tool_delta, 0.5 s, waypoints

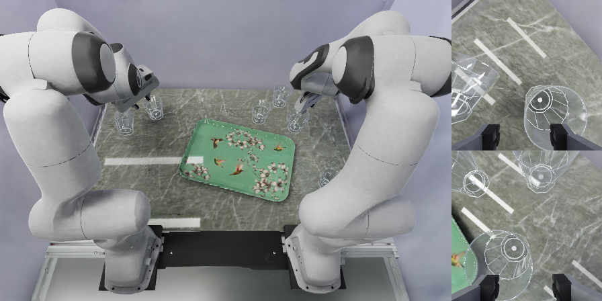R 367 816 708, -7 99 -8, 74 10 66, 48. L -337 813 722, 7 99 8, 69 -10 72, 48. Camera 935, 2 86 51, 100 -2 0

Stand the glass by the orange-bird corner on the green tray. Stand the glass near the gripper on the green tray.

R502505530500500500499 L497500534500500500501
